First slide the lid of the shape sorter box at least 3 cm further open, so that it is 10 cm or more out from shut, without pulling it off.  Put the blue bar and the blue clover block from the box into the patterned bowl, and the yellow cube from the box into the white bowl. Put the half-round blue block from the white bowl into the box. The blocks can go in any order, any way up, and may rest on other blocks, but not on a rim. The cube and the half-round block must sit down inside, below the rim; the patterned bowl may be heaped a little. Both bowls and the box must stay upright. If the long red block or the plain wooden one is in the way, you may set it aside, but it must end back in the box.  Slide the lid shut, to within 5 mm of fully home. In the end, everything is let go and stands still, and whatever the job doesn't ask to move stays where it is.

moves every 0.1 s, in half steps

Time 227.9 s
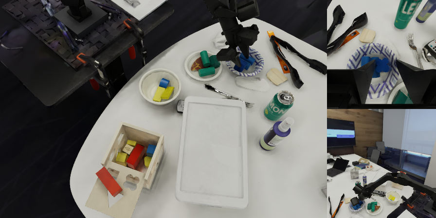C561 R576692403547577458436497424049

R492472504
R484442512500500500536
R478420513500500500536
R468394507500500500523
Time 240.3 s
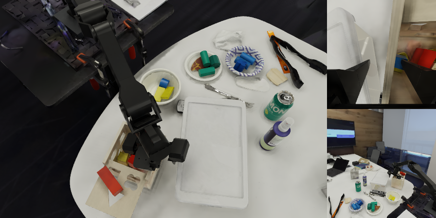C561 R500687305526594477408531525074

R482508510506504508500
R482510510506504508500
R482510508506504508500
R482508510506504508500
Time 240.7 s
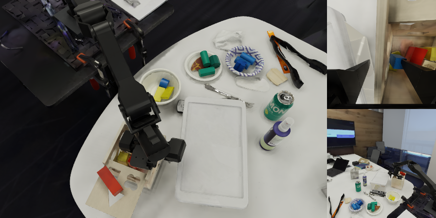C561 R497687306520596479407525528074

R480508509504504508500
R482508510504504508500
R488494506502504506500
R494478502
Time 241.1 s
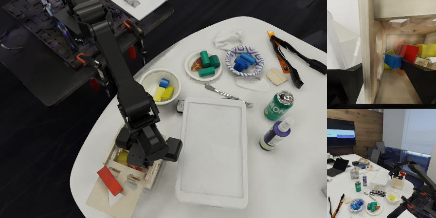C561 R494687308515597481407520531074

R498482498
R500494500
hold
hold
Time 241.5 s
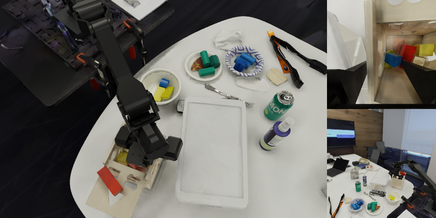C561 R493686308515597481407520531074

hold
hold
R500472498498494500500
R502448500494490502500
R498426496488474502462
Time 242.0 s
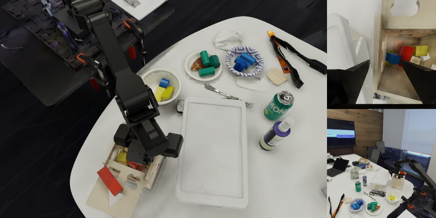C561 R494679308516597479406521525067

R496422496486458504462
R492452500488442506477
R488478504492434508500
R484498508494432510508
